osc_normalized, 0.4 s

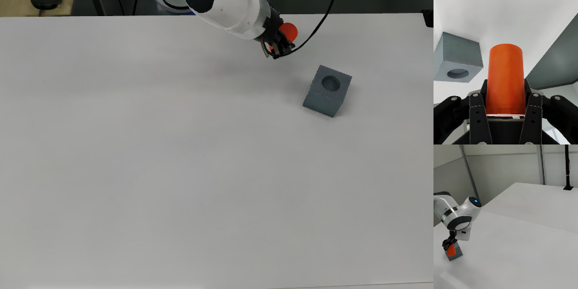R 450 276 179, -33 60 -73, -94 -23 24, 46. Camera 1044 74 865, -41 4 -91, 2 100 3

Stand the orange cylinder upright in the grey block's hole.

[0.085, 0.290, -0.031, -0.021, 0.021, -0.067, 0.88]
